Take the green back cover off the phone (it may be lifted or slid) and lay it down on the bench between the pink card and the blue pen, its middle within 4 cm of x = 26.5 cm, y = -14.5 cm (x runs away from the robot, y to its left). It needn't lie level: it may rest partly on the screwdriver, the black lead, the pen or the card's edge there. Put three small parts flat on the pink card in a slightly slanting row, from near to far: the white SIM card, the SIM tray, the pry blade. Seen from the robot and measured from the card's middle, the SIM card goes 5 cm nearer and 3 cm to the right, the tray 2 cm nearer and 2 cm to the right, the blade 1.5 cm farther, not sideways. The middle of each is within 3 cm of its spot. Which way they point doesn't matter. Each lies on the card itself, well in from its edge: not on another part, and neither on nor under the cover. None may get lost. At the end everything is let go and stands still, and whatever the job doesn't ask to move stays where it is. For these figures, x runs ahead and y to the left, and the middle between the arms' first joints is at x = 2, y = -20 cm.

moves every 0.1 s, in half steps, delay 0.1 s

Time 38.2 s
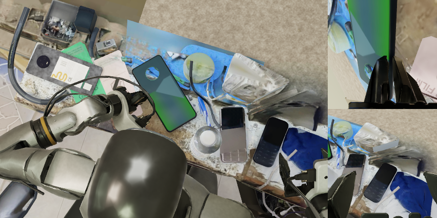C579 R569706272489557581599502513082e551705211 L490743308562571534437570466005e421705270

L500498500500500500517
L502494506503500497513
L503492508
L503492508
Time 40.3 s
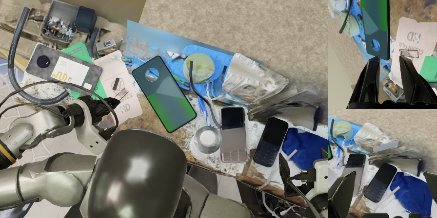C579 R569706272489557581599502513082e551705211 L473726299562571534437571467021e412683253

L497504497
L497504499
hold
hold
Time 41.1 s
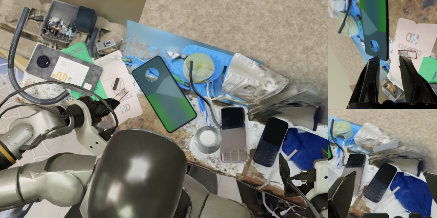C579 R569706272489557581599502513082e551705211 L473726299561571534437570466021e412683253

hold
hold
hold
hold
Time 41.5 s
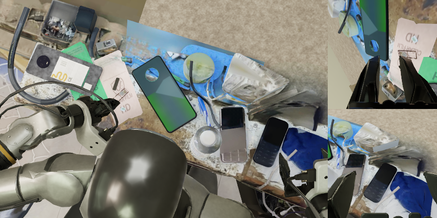C579 R569706272489557581599502513082e551705211 L473726299561571534437570466021e412683253

hold
hold
hold
hold
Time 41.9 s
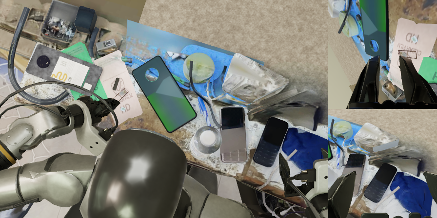C579 R569706272489557581599502513082e551705211 L473726299561571534437570466021e412683253

done
